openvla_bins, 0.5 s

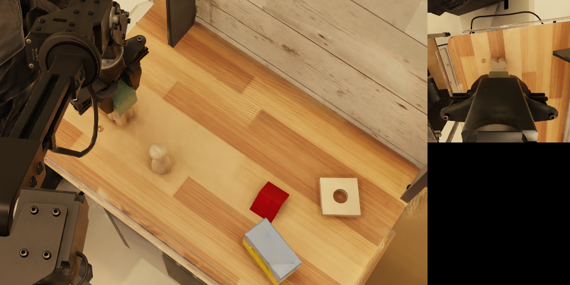R -106 -56 748, 0 33 94, 68 -69 24, 28. Camera 767, 0 -33 -94

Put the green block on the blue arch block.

163 152 94 129 130 134 0
